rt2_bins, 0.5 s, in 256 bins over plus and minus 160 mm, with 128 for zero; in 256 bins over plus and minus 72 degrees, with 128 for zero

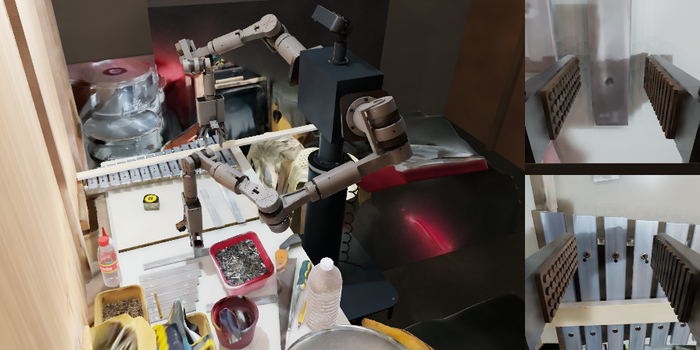R 328 -250 162, -1 -1 -100, 100 -1 -1, 49. L 502 146 31, 1 -1 -100, 0 -100 1, 43. Camera 693 1300 1103, -28 -78 -56, -94 34 0

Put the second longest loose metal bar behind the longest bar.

0 128 128 128 128 128 128 96 128 128 117 128 128 128 255
